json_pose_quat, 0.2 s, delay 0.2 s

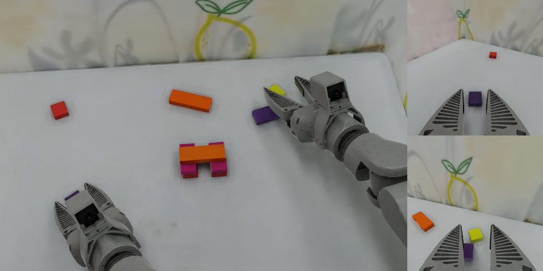R 614 -176 58, 82 26 -50, 30 -95 0, 61. L 424 242 30, 70 43 -56, 52 -85 0, 52. Camera 68 36 880, 48 -4 -88, -9 -100 0
{"right": {"position": [0.614, -0.176, 0.058], "rotation": [0.076, -0.857, -0.130, -0.492], "gripper": 0.061}, "left": {"position": [0.424, 0.242, 0.030], "rotation": [0.127, -0.852, -0.238, -0.449], "gripper": 0.052}}

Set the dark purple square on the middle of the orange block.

{"right": {"gripper": 0.062}, "left": {"position": [0.424, 0.242, 0.022], "rotation": [0.127, -0.852, -0.240, -0.448], "gripper": 0.046}}
